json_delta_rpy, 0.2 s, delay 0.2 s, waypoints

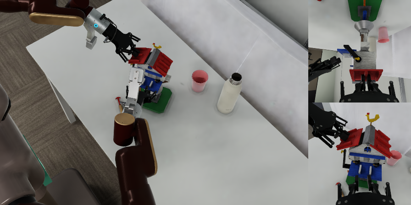R 491 -5 224, 66 58 -48, 66 -75 0, 22. L 543 103 274, 40 -72 -57, 87 50 -2, 5. Camera 154 -519 1218, 30 39 -87, 80 -60 0

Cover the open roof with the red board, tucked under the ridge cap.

{"right": {"position": {"x": -0.5, "y": 0.1, "z": -0.8}, "grip": 0.35}, "left": {"position": {"x": 0.4, "y": -2.8, "z": 0.0}, "rotation": {"roll": 0.0, "pitch": -0.3, "yaw": -0.1}, "grip": 0.00}}
